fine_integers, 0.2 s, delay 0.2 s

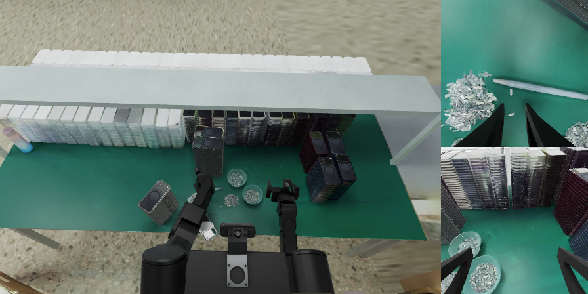R 439 -236 267, 93 -1 -37, -1 -100 -1, 99. L 492 136 45, 8 4 -100, 44 -90 0, 24. Camera -108 48 1356, 57 0 -82, 2 -100 1
43938,-23610,26669,-25948,309,-17637,9894,49221,13584,4531,-30414,-7025,-1342,2445

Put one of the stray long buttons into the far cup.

43938,-23610,26669,-25948,309,-17637,9894,49246,13163,4535,-30485,-7006,-1330,2514
